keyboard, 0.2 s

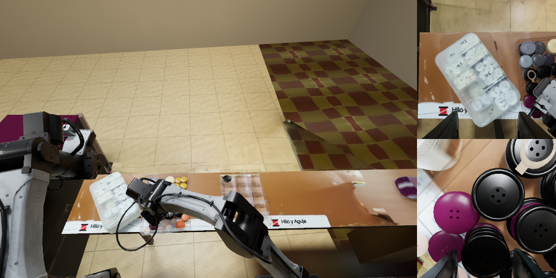R -183 773 289, -20 97 15, 59 0 81, 42. L -337 511 322, -2 89 46, 100 1 3, 43. Camera 815, 1 76 65, 100 -1 0

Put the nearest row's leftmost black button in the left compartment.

R> a1 r1 L> x1
